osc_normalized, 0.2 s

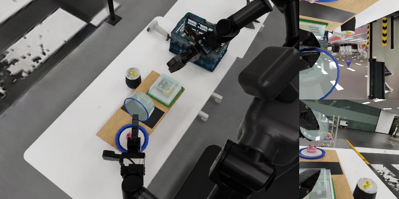R 462 -168 257, 45 84 -30, 6 -37 -93, 80. L 458 116 212, 54 -84 -1, 1 -1 100, 8. Camera 91 552 1332, 28 -42 -86, -83 -55 0

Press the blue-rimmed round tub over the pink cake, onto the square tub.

[-0.060, 0.332, 0.036, 0.223, 0.051, -0.062, -0.85, -0.085, -0.125, 0.013, -0.136, 0.009, 0.003, 1.00]
